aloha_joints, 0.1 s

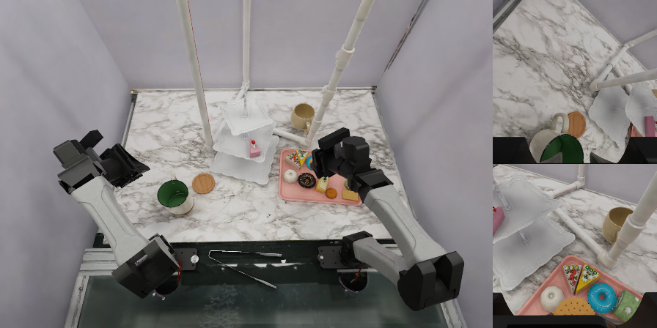R joints 14 56 42 -23 -11 -9, 277 -208 160, 72 38 -58, 48 -88 1, 47. L joints 40 61 69 -70 38 -2, 210 344 243, 68 -23 -69, 31 -77 56, 32. Camera -167 42 961, 49 -1 -87, -1 -100 0
[0.700, 1.063, 1.212, -1.220, 0.662, -0.038, 0.44, 0.248, 0.974, 0.741, -0.403, -0.194, -0.156, 0.64]

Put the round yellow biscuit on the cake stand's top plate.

[0.700, 1.063, 1.212, -1.220, 0.662, -0.038, 0.44, 0.499, 1.068, 0.970, -0.487, 0.116, 0.097, 0.56]
